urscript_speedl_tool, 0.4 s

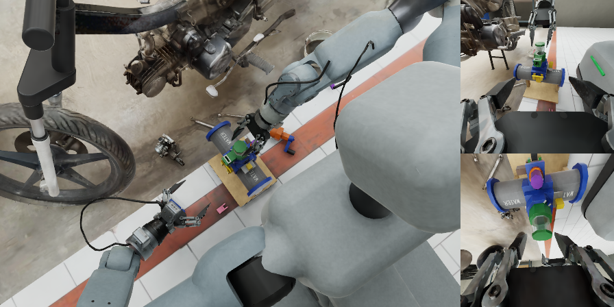R 25 1076 300, -51 79 -35, 52 -4 -85, 59. L -96 1080 163, 64 33 70, 74 -2 -67, 100. Camera 1376, 0 97 25, 100 0 0

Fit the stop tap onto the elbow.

speedl(in_tool([-0.001, 0.000, -0.060, 0.00, 0.00, 0.01]), a=5) # right
rq_move(102) # right
speedl(in_tool([-0.112, -0.044, -0.008, -0.13, -0.56, 0.34]), a=5) # left
rq_move(104) # left
